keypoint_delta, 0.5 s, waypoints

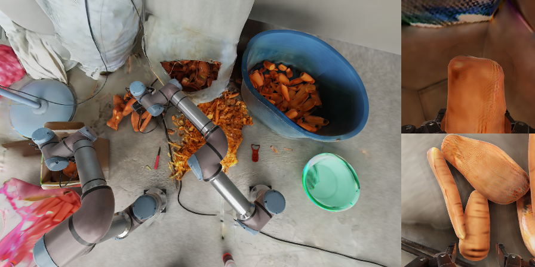R -308 1188 431, 0 100 0, -63 0 77, 58. L -688 1093 72, -6 95 -31, -95 4 32, 73. Camera 1234, 2 98 22, 100 -2 0

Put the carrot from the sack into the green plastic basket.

R500525499476500531527501469 L500574498539499486462502512
